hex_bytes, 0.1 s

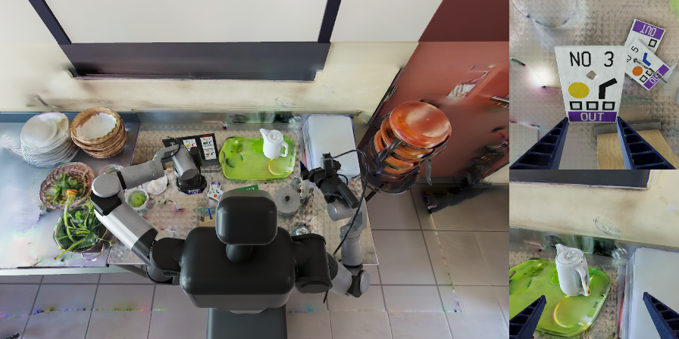R 262 1039 603, -30 26 92, 95 0 32, 103. L -246 1174 505, -1 100 4, 98 0 18, 53. Camera 1309, 1 88 47, 100 -2 0

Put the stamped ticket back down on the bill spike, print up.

8008008008008008000007BE8227DB8067C68008F3
